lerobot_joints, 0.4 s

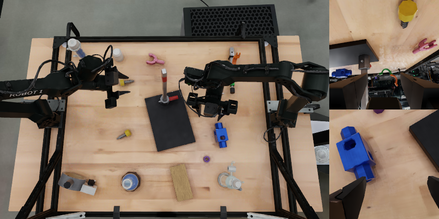R joints -17 104 64 -59 -31 -94, 3 -171 74, -53 1 -85, 23 96 -14, 66. L joints 29 72 27 5 14 20, 121 148 108, 14 -76 -63, 99 10 9, 49. Camera -160 -3 949, 21 1 -98, 0 -100 -1
{"right_j1.pos": -17.1, "right_j2.pos": 104.2, "right_j3.pos": 64.1, "right_j4.pos": -58.9, "right_j5.pos": -31.0, "right_j6.pos": -94.1, "right_grip.pos": 83, "left_j1.pos": 29.5, "left_j2.pos": 72.3, "left_j3.pos": 26.8, "left_j4.pos": 4.8, "left_j5.pos": 14.0, "left_j6.pos": 19.6, "left_grip.pos": 61}

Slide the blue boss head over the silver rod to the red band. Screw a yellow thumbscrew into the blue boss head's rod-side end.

{"right_j1.pos": -18.1, "right_j2.pos": 108.7, "right_j3.pos": 65.4, "right_j4.pos": -67.2, "right_j5.pos": -37.1, "right_j6.pos": -114.9, "right_grip.pos": 83, "left_j1.pos": 34.4, "left_j2.pos": 72.5, "left_j3.pos": 27.3, "left_j4.pos": -0.6, "left_j5.pos": 16.9, "left_j6.pos": 22.6, "left_grip.pos": 63}
